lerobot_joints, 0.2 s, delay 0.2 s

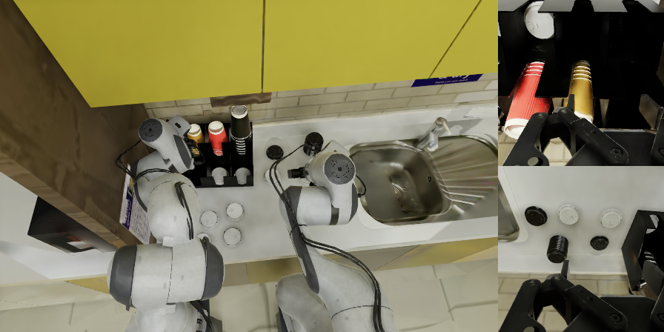R joints -3 -56 -3 -162 -2 133 -5, 373 -259 355, 46 -1 -89, 0 100 -1, 87. L joints 65 -21 -68 -136 -39 148 26, 575 193 267, 42 -3 -91, 6 100 -1, 79. Camera -90 -37 1250, 49 -3 -87, -9 -100 -2
{"right_j1.pos": -3.1, "right_j2.pos": -56.4, "right_j3.pos": -2.5, "right_j4.pos": -162.2, "right_j5.pos": -1.9, "right_j6.pos": 133.1, "right_j7.pos": -5.1, "right_grip.pos": 99, "left_j1.pos": 64.7, "left_j2.pos": -20.8, "left_j3.pos": -68.4, "left_j4.pos": -135.7, "left_j5.pos": -38.5, "left_j6.pos": 148.3, "left_j7.pos": 25.6, "left_grip.pos": 90}

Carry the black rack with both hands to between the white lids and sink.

{"right_j1.pos": -1.4, "right_j2.pos": -44.4, "right_j3.pos": 3.2, "right_j4.pos": -160.5, "right_j5.pos": 0.0, "right_j6.pos": 142.7, "right_j7.pos": 1.6, "right_grip.pos": 85, "left_j1.pos": 71.5, "left_j2.pos": -17.9, "left_j3.pos": -74.3, "left_j4.pos": -132.6, "left_j5.pos": -33.9, "left_j6.pos": 147.9, "left_j7.pos": 23.0, "left_grip.pos": 68}
